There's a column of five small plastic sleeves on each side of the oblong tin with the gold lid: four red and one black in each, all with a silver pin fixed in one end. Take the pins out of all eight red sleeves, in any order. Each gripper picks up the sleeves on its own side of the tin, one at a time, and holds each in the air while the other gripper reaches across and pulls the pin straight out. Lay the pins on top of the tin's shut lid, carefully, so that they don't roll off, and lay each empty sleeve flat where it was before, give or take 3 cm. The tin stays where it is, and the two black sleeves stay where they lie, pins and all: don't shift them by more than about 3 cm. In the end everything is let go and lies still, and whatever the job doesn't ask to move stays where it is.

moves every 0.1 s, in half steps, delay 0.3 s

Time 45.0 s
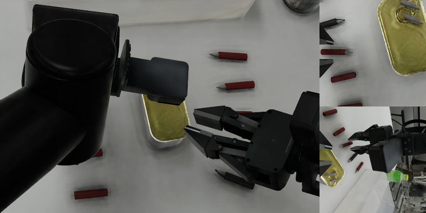C568 R544689315419542540544500590018e633623232 L507707322501600500494500400024e471611255

R504502500
hold
hold
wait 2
L498514500
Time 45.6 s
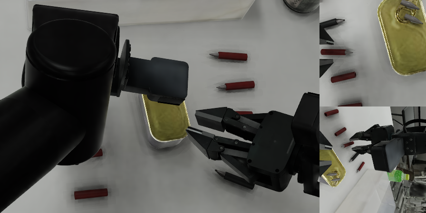C568 R545689315419543540544500590018e633623232 L507707322501600500494500400024e471611255

L498526500
L500526496
L502520496
L500512498
L500506500
L500502500500500500476
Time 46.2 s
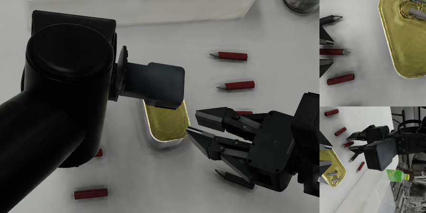C568 R545690315419543540544500590018e633623232 L506711322500600500494500400024e473612255

L502500500500500500476
L502500500500500500487
L502500500500500500491
L500500500500500500491
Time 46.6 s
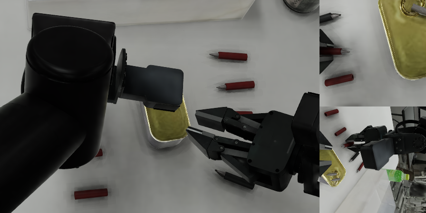C568 R545689315419543540544500590018e633623232 L506712322500600500494500400014e474612255

L500500500500500500491
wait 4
L498488500
L500476500
R488498501 L504460502501510492491
R475496503 L507450505502518482491
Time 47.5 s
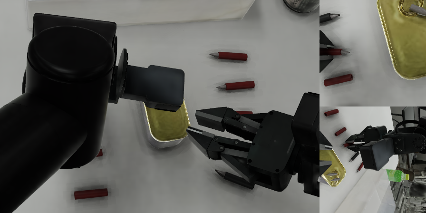C568 R545689315419543540544500590018e633623232 L507712322500600500494500400011e475612255

R455490505 L523434507505526472491
R441486507 L543422507506532468491
R441484507 L550438506504532468491
R449488506 L547460508504530468491
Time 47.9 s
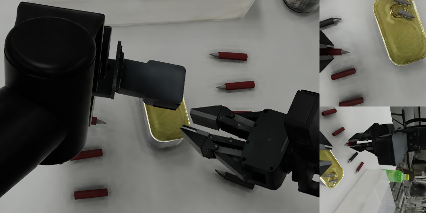C568 R542689315419543540545500589018e631624232 L508704321509600500485501401011e467610254

R465492504 L530480506505522476491
R476494501 L515488508504516482491
R490500501 L507494505501508490491
R494500499 L499496506
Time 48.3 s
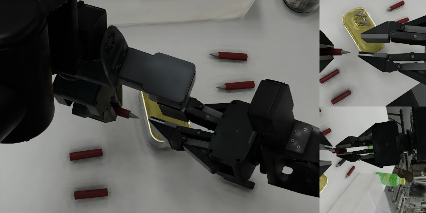C568 R531687317419542540544500590018e626625235 L519694321531595498464510407011e461607254

L503496504
L502496504
L502496504
L502496504
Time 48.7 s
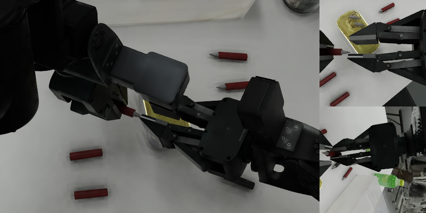C568 R529686317419542540544500590018e625625235 L520693321536593497460513409011e461607254

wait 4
R492504503
R481508508
R479506509
R483504508
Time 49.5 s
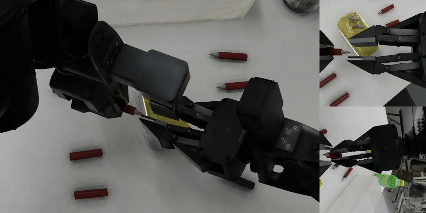C568 R529686317419543540544500590018e625625235 L520693322537593497460513409011e461607254

R491504505500500500495
R496502502500500500495
R500500502502500500484
R500500500500500500486
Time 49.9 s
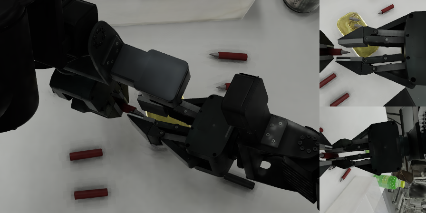C568 R526688318419543540544500590017e621626237 L520693322537593497460513409011e461607254

R500500500500500500494
hold
hold
hold
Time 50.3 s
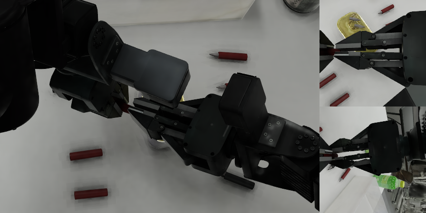C568 R525688319419543540544500590005e620626237 L520693322537593497460513409011e461607254

R506498497
R511496495
R521492491
R528490485
R519494490
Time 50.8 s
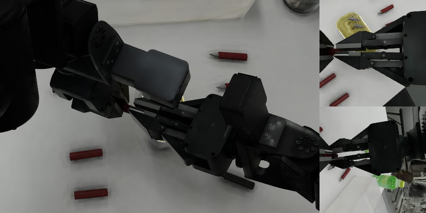C568 R526688318419542540544500590005e621626237 L520693322537593497460513409011e461607254

R510500497
R504498502
R504498502
R504500502
